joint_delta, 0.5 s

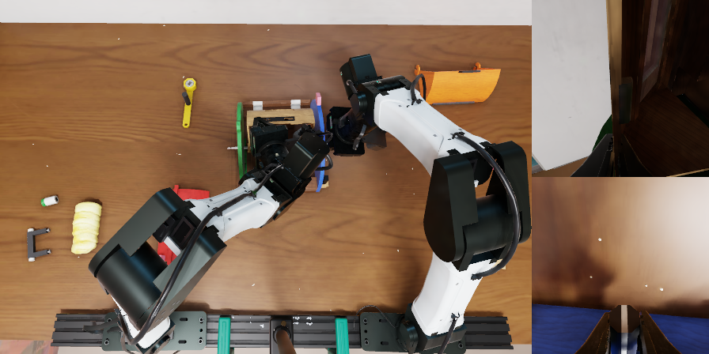R joints 15 119 85 -48 -12 102, 397 -110 42, 8 25 -97, -99 -5 -10, 16. L joints -45 110 57 12 -57 59, 410 53 114, 88 32 -34, -35 -2 -93, 3. Camera 63 34 786, 32 0 -95, 1 -100 0

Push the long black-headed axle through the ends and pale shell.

R499498495506497500525 L502500498496493499497
